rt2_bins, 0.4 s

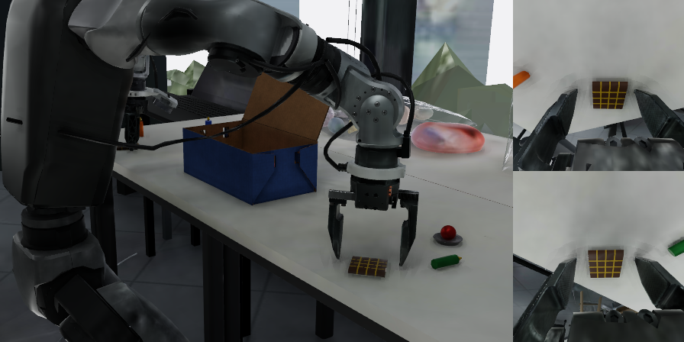R 212 -372 15, -5 -3 -100, 65 -76 -1, 70. L 217 338 13, -6 4 -100, -41 -91 -2, 71. Camera -313 -909 326, 54 80 -27, 83 -56 0

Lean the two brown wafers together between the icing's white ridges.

0 128 128 128 128 128 128 49 128 128 128 128 128 128 40
